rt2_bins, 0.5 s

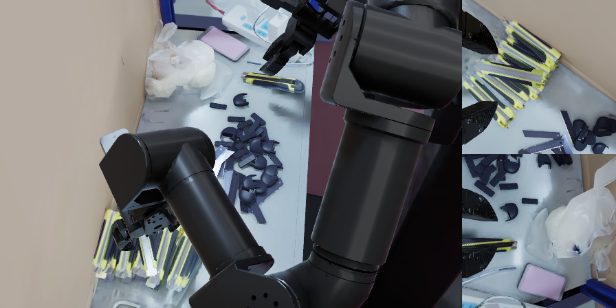R 218 -248 96, 50 0 -87, 0 -100 0, 33. L 340 251 134, 12 -18 -98, -76 -65 2, 69. Camera 80 704 1107, 13 -56 -82, -97 -23 0

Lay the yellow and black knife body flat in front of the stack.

0 128 128 128 128 128 128 177 146 112 118 160 151 96 119
